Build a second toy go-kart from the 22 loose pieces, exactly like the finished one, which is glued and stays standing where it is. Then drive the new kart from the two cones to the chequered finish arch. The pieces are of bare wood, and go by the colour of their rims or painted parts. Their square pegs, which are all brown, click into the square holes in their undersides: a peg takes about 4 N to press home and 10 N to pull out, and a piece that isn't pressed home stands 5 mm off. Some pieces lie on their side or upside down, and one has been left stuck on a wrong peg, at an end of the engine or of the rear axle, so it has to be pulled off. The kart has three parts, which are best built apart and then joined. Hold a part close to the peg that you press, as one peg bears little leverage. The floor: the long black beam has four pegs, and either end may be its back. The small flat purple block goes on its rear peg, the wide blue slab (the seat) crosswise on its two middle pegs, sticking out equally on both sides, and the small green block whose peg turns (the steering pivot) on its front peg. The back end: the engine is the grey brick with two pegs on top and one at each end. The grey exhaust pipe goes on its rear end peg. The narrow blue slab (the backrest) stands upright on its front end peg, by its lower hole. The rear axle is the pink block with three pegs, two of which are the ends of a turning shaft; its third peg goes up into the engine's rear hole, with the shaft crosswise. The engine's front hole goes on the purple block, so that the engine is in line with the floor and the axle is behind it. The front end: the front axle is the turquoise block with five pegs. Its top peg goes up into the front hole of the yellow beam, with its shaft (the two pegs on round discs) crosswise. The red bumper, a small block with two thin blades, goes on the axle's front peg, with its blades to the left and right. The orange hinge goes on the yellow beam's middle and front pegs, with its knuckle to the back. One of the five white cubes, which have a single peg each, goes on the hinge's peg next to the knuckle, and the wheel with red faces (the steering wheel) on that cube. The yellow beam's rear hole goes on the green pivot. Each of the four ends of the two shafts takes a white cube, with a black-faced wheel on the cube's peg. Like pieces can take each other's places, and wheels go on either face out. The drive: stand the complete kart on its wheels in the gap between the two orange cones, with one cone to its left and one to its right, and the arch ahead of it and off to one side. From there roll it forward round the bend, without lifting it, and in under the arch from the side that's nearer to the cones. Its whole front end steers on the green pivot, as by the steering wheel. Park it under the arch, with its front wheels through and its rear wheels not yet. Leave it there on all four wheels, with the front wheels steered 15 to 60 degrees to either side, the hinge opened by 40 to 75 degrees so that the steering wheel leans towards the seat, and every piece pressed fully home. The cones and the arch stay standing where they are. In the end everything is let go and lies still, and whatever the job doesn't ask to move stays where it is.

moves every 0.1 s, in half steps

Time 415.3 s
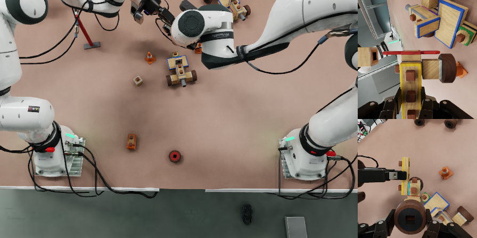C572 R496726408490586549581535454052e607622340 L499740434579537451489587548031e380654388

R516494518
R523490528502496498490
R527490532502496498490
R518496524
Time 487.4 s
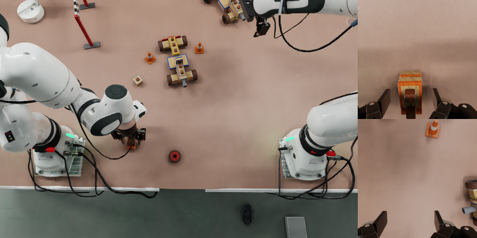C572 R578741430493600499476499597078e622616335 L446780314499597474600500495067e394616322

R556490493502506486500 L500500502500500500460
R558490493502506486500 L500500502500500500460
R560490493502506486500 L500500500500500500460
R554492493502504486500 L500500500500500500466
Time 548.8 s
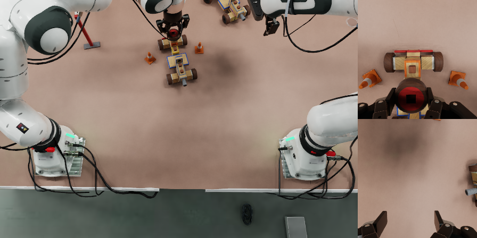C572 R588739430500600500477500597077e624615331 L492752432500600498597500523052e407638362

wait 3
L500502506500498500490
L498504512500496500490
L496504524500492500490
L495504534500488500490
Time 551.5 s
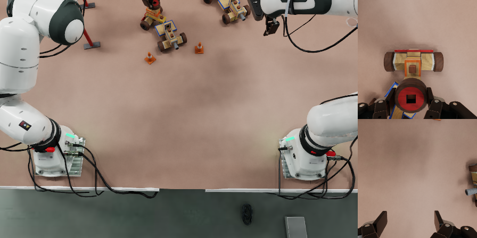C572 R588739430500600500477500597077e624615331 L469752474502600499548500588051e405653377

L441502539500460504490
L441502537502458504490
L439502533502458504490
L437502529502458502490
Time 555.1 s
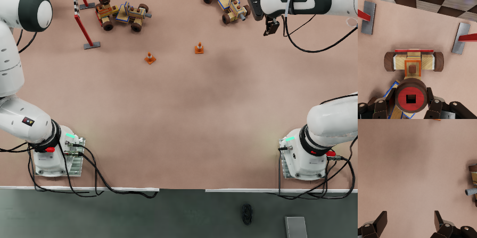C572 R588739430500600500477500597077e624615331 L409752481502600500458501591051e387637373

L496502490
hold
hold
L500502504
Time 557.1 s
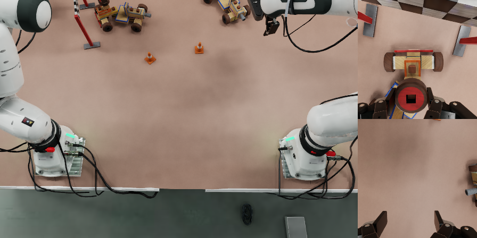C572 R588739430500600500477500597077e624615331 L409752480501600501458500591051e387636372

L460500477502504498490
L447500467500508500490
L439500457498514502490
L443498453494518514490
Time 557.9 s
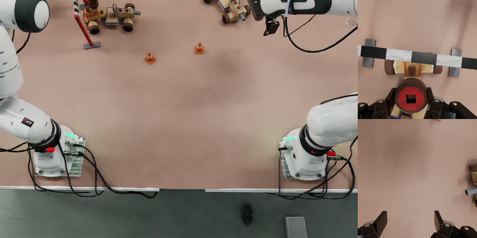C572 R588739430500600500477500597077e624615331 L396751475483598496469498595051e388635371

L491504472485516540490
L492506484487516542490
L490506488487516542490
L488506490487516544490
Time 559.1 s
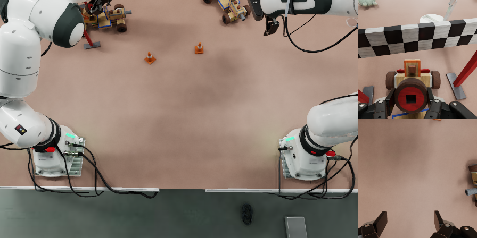C572 R588739430500600500477500597077e624615331 L392754470426568501499497600051e407647372

L467510469497526530490
L469508469498522522490
L471506471498520514490
L471504473498518506490
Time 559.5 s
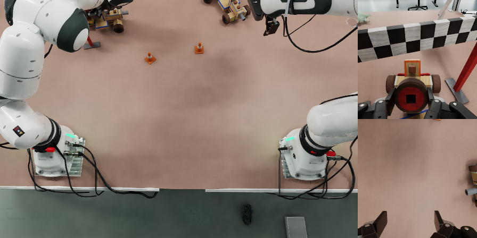C572 R588739430500600500477500597077e624615331 L389755469419557510511498599051e410647370

L471502471496518502490
L475502470496514498490
L477500468496514496490
L479500466496514494490
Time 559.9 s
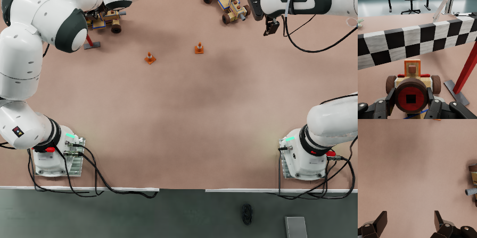C572 R588739430500600500477500597077e624615331 L386755469418555516517498598051e410645368

L483500466496510494490
L487500466496508494490
L491500468496504496490
L493502468
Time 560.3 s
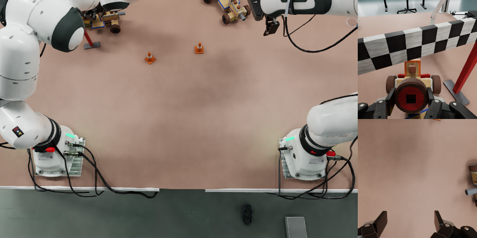C572 R588739430500600500477500597077e624615331 L386755468419556518520498598051e408643367

L493502468
L491502470
L491502470
L490502474
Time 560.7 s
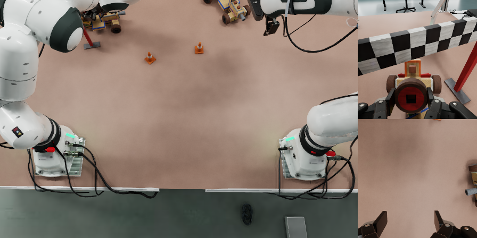C572 R588739430500600500477500597077e624615331 L386755466420557519522498598051e408642366

L490502480
L492502488
L496502496
hold
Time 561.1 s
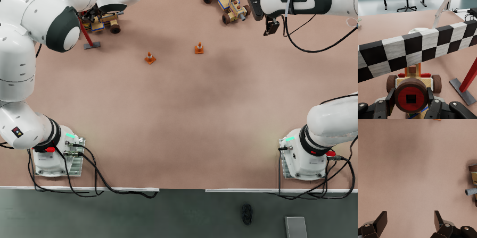C572 R588739430500600500477500597077e624615331 L385755464420558518521499598051e407640365

L500502504
L502502504
L502502504
L502502504
L502502504
L502502504
L502502504
L502502504
L502502504
L502502504
L502502504
L502502504
L502502504
L502502504500500500518
L500502504500500500518
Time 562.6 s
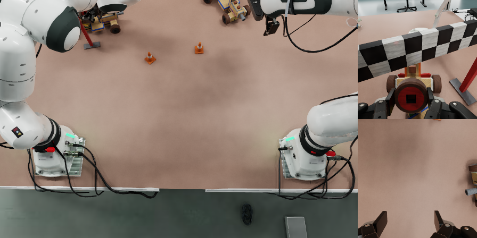C572 R588739430500600500477500597077e624615331 L385755464420557518521499598054e407640365

L500502504500500500518
L500502502500500500512
hold
hold
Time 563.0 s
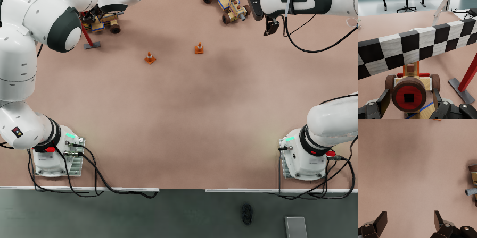C572 R588739430500600500477500597077e624615331 L385755465420557518521499598070e408641365

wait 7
L512488496
L526478492
L556456485
L584434476
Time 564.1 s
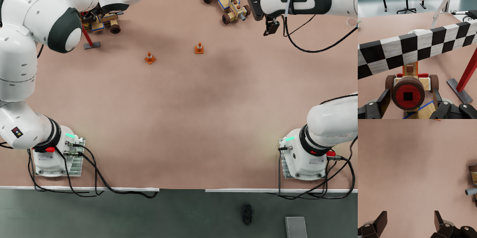C572 R588739430500600500477500597077e624615331 L388753465419556518521499598069e408641364

L596418472
L593406470
L576414473496500496500
L560424475496500494500
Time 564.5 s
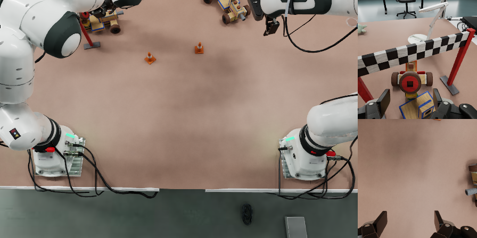C572 R588739430500600500477500597077e624615331 L401740462419555520522497598069e409638360

L542446479494500494500
L532462481494498494500
L520478484494498496500
L514488486494500496500
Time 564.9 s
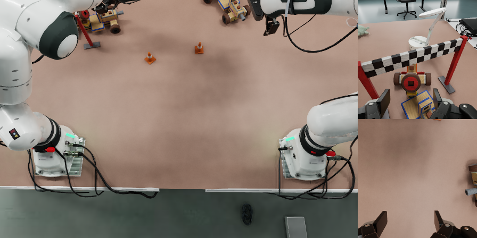C572 R588739430500600500477500597077e624615331 L404734461419556519521497598069e409636358

L510496486494500496500
L510496486494500496500
L510496486494500496500
L510496486494500496500
L508496488
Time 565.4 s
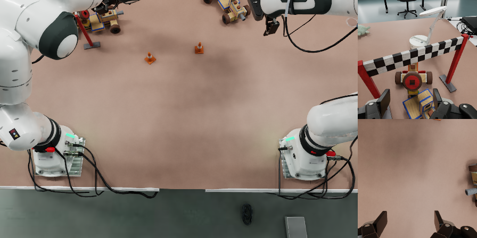C572 R588739430500600500477500597077e624615331 L405734460420557518521499598069e409636358

L506494492
L502496496
hold
hold
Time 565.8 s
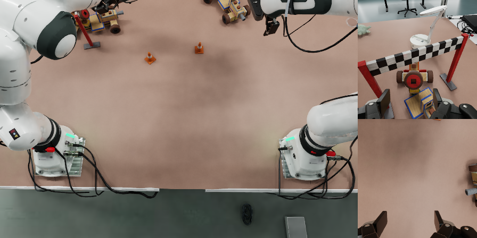C572 R588739430500600500477500597077e624615331 L406733460420558518521499598069e408635357

L498504500
L498504500
L498504500
L498504500
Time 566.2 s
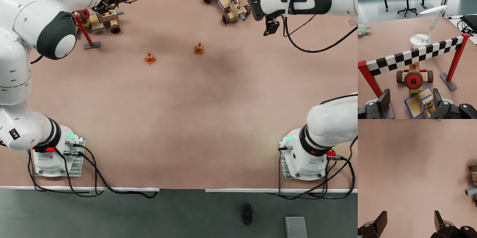C572 R588739430500600500477500597077e624615331 L406733460420558518521499598069e408635357

L498504500
L498504500
hold
hold
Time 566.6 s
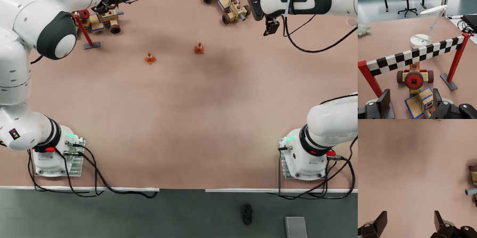C572 R588739430500600500477500597077e624615331 L406733460420558518521500598069e408635357

hold
hold
hold
hold
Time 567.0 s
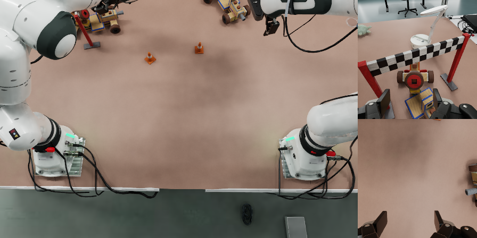C572 R588739430500600500477500597077e624615331 L405734460420558517521500598069e408635357

done
